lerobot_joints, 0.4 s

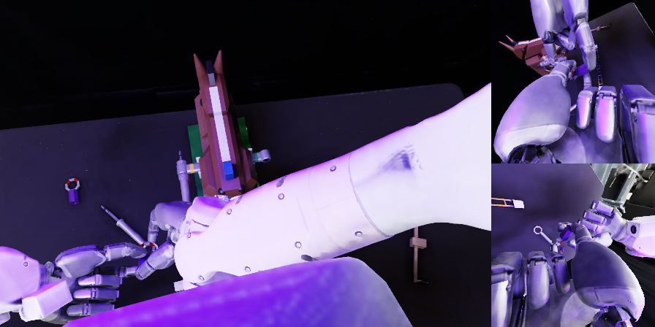R joints 123 -1 -41 107 1 -32 -28, 327 141 163, -31 52 -80, -85 23 47, 54, tips -54 -61 197, -53 -131 202, -27 -77 97, -7 -80 92, 12 -87 82. L joints 137 -47 -86 114 56 11 -21, 322 153 163, 14 -99 -7, -39 1 -92, 26, tips -47 74 189, -45 114 194, -27 81 96, -7 82 90, 12 88 79. Camera 173 13 798, 42 -6 -91, -13 -99 0
{"right_j1.pos": 122.9, "right_j2.pos": -1.1, "right_j3.pos": -40.9, "right_j4.pos": 107.2, "right_j5.pos": 1.4, "right_j6.pos": -32.3, "right_j7.pos": -28.0, "right_grip.pos": 57, "right_thumb_x.pos": -53.7, "right_thumb_y.pos": -61.2, "right_thumb_z.pos": 196.8, "right_index_x.pos": -53.1, "right_index_y.pos": -131.0, "right_index_z.pos": 202.2, "right_middle_x.pos": -27.4, "right_middle_y.pos": -77.1, "right_middle_z.pos": 97.1, "right_ring_x.pos": -7.3, "right_ring_y.pos": -79.7, "right_ring_z.pos": 92.2, "right_little_x.pos": 11.9, "right_little_y.pos": -86.8, "right_little_z.pos": 81.8, "left_j1.pos": 136.5, "left_j2.pos": -46.9, "left_j3.pos": -86.4, "left_j4.pos": 114.4, "left_j5.pos": 55.8, "left_j6.pos": 11.1, "left_j7.pos": -20.7, "left_grip.pos": 28, "left_thumb_x.pos": -46.7, "left_thumb_y.pos": 73.9, "left_thumb_z.pos": 188.7, "left_index_x.pos": -45.0, "left_index_y.pos": 113.9, "left_index_z.pos": 194.3, "left_middle_x.pos": -26.7, "left_middle_y.pos": 80.8, "left_middle_z.pos": 96.2, "left_ring_x.pos": -7.1, "left_ring_y.pos": 82.0, "left_ring_z.pos": 89.5, "left_little_x.pos": 12.1, "left_little_y.pos": 88.2, "left_little_z.pos": 79.0}

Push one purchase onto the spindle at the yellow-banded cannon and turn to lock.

{"right_j1.pos": 122.9, "right_j2.pos": -1.1, "right_j3.pos": -40.8, "right_j4.pos": 107.2, "right_j5.pos": 1.4, "right_j6.pos": -32.3, "right_j7.pos": -27.8, "right_grip.pos": 44, "right_thumb_x.pos": -53.9, "right_thumb_y.pos": -60.8, "right_thumb_z.pos": 196.8, "right_index_x.pos": -53.2, "right_index_y.pos": -131.2, "right_index_z.pos": 202.2, "right_middle_x.pos": -27.4, "right_middle_y.pos": -77.1, "right_middle_z.pos": 97.1, "right_ring_x.pos": -7.2, "right_ring_y.pos": -79.7, "right_ring_z.pos": 92.2, "right_little_x.pos": 11.9, "right_little_y.pos": -86.8, "right_little_z.pos": 81.8, "left_j1.pos": 136.5, "left_j2.pos": -46.8, "left_j3.pos": -86.4, "left_j4.pos": 114.4, "left_j5.pos": 55.8, "left_j6.pos": 10.9, "left_j7.pos": -20.7, "left_grip.pos": 5, "left_thumb_x.pos": -44.3, "left_thumb_y.pos": 79.2, "left_thumb_z.pos": 186.8, "left_index_x.pos": -43.2, "left_index_y.pos": 109.1, "left_index_z.pos": 192.6, "left_middle_x.pos": -26.6, "left_middle_y.pos": 80.8, "left_middle_z.pos": 96.3, "left_ring_x.pos": -7.1, "left_ring_y.pos": 82.0, "left_ring_z.pos": 89.5, "left_little_x.pos": 12.1, "left_little_y.pos": 88.2, "left_little_z.pos": 79.0}
